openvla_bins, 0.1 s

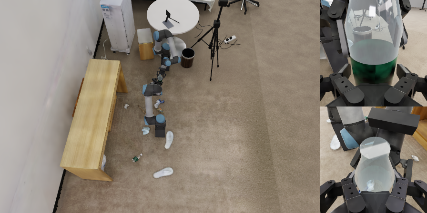R -2 -399 3154, -31 91 29, -91 -37 18, 60. L 5 -377 3214, 65 -44 61, 72 62 -32, 85. Camera 3136, 0 -45 -89

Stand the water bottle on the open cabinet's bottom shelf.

128 128 128 128 128 128 59 128 128 128 128 128 128 243
